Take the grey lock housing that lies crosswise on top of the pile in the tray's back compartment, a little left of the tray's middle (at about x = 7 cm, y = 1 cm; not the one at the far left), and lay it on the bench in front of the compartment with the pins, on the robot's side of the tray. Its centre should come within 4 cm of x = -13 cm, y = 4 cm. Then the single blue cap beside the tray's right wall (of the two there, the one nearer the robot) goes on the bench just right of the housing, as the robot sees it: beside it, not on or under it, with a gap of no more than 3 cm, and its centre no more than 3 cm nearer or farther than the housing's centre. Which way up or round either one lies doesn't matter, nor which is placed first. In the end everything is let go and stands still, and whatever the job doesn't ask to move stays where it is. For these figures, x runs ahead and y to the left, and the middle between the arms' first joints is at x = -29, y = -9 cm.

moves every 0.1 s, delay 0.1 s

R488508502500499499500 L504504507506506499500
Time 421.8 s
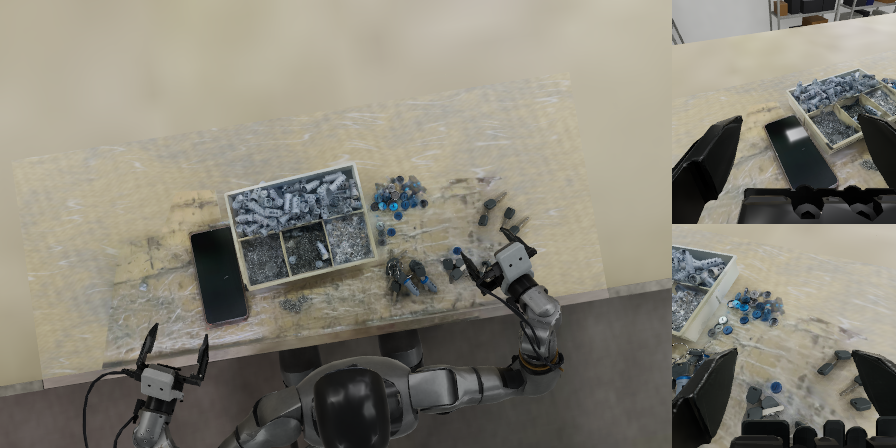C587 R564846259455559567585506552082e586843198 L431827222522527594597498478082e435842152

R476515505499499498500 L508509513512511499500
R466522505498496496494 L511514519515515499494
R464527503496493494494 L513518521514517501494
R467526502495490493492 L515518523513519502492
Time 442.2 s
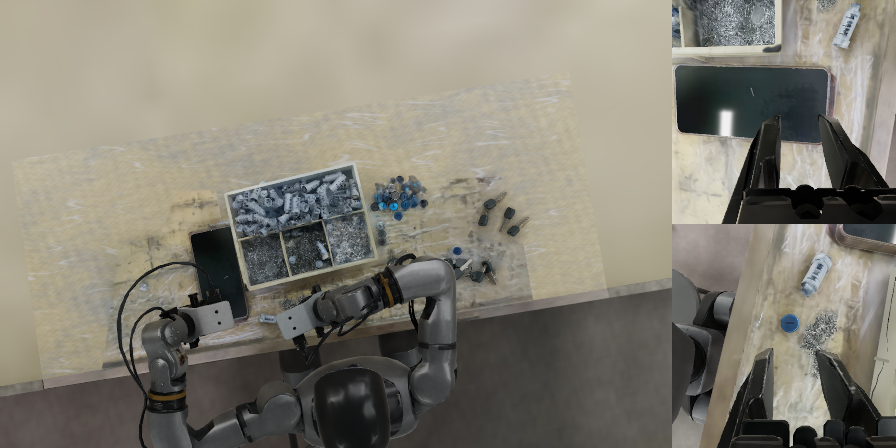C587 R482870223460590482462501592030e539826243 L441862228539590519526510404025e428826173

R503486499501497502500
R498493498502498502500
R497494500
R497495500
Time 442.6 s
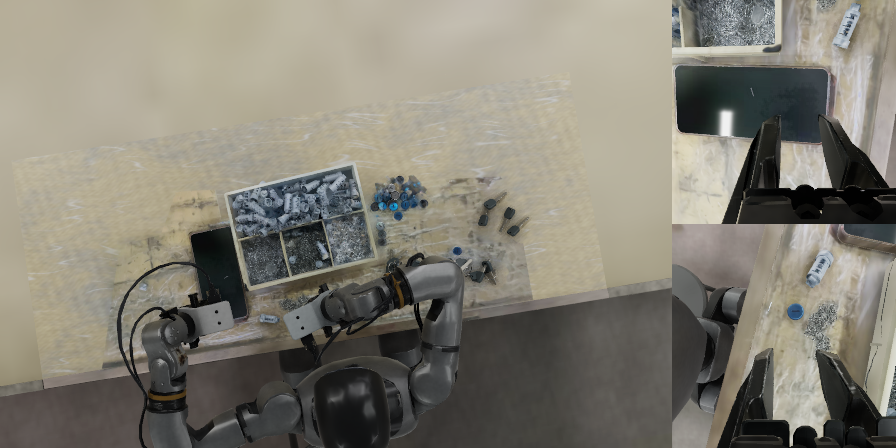C587 R485866223460590480460502592030e542824243 L441862228539590519526510404025e428826173

R497495500
R497495500
R497495500
R497495500
R497495500
R497495500
R498496500
R498497500
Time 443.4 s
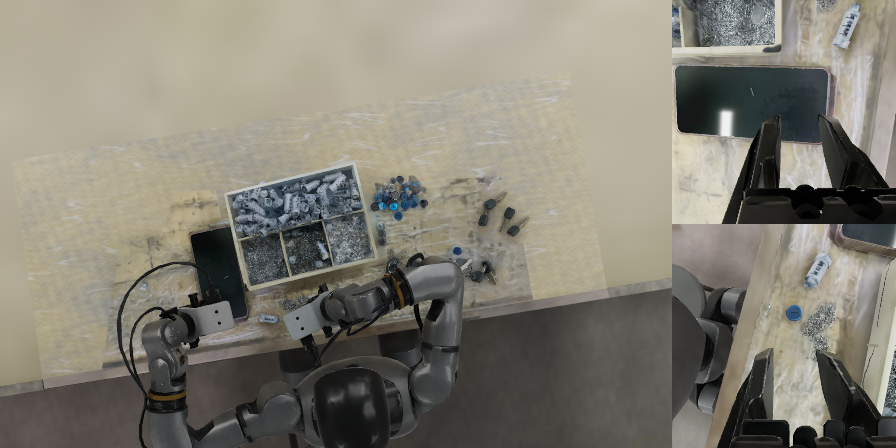C587 R484866223459589481460501591030e542823243 L441862228539590519526510404025e428826173

R499498499
hold
hold
hold
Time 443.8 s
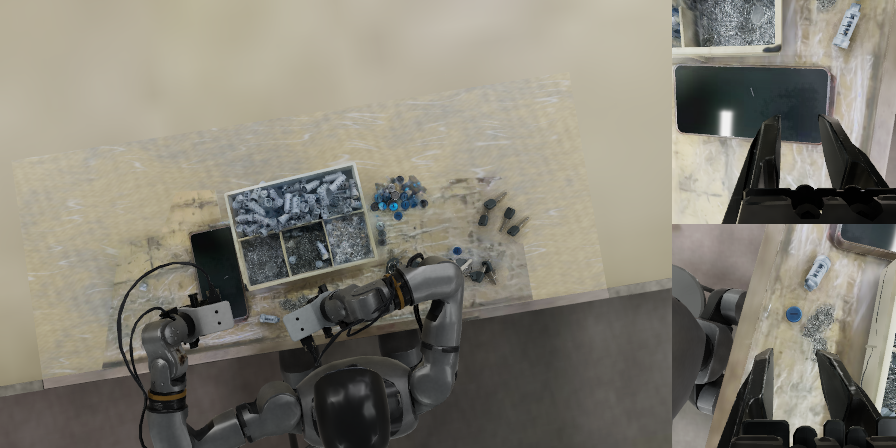C587 R484865223459589481459501591030e542823243 L441862228539590519526510404025e428826173

hold
hold
hold
hold
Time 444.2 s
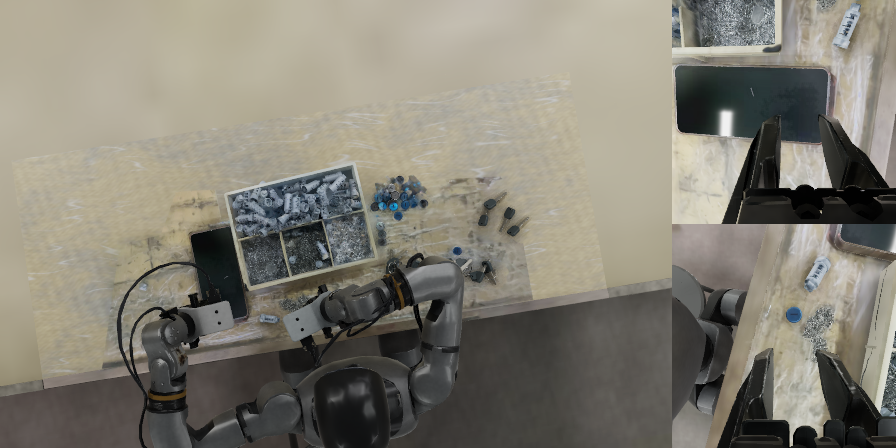C587 R484865223459589481459500591030e542823243 L441862228539590519526510404025e428826173

hold
hold
hold
hold
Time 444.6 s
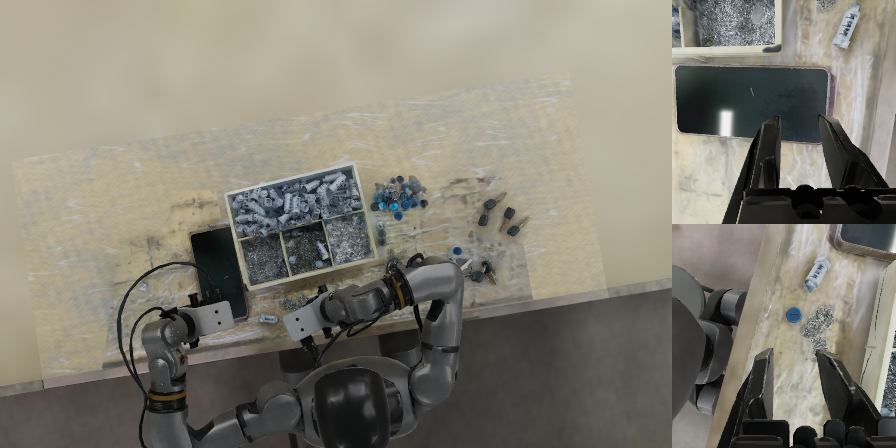C587 R484865223459589481459500591030e542823243 L441862228539590519526510404025e428826173

hold
hold
hold
hold
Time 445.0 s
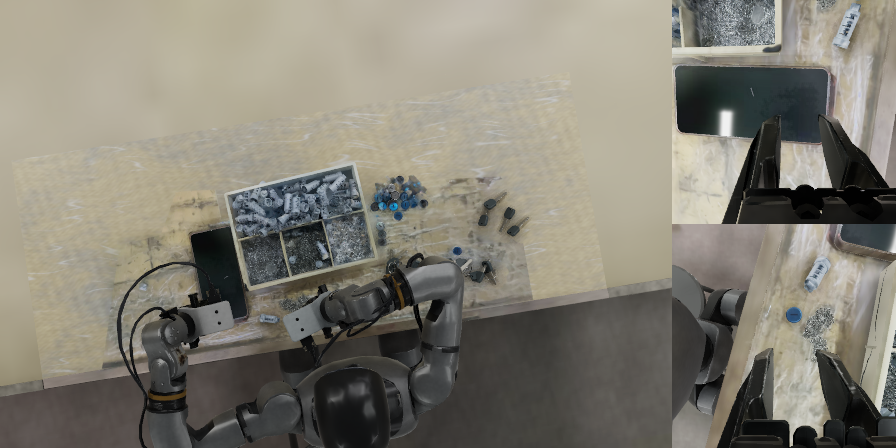C587 R484865223459589481459500591030e542823243 L441862228539590519526510404025e428826173

done
